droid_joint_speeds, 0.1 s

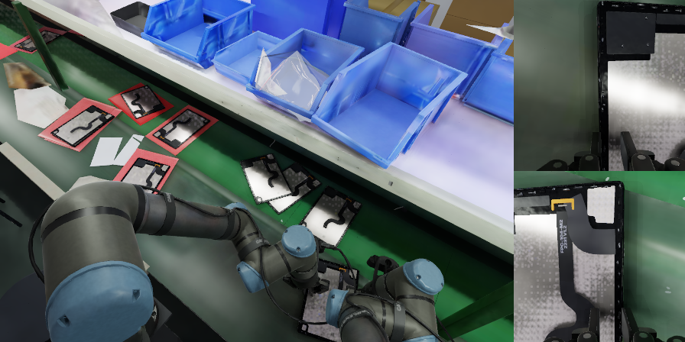R joints -67 -99 -130 -42 104 3, 419 -205 30, -7 22 -97, 32 -92 -23, 22. L joints -116 -104 -124 -34 80 -46, 370 -74 31, 7 -21 -98, 32 -92 22, 20. Camera 51 -115 975, 50 37 -78, 59 -80 0

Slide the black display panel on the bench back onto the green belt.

[-0.07, -0.08, 0.12, -0.04, -0.01, 0.03, 0.76, 0.03, -0.09, 0.12, -0.01, 0.00, 0.08, 0.77]
